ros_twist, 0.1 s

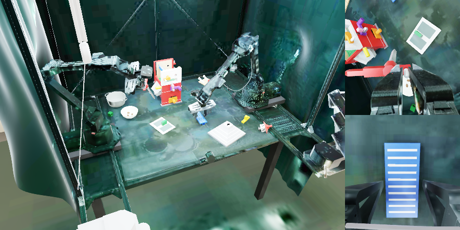R -23 -98 21, 25 -1 -97, -1 -100 1, 54. L -18 227 297, 20 -58 -79, -75 42 -51, 7. Camera -1021 484 936, 73 -30 -62, -38 -93 0

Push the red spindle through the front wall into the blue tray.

right_twist: {linear: {x: 0.000, y: 0.000, z: 0.000}, angular: {x: 0.00, y: 0.00, z: 0.00}}
right_gripper: {position: 0.051}
left_twist: {linear: {x: 0.000, y: 0.000, z: 0.000}, angular: {x: 0.00, y: 0.00, z: 0.00}}
left_gripper: {position: 0.000}
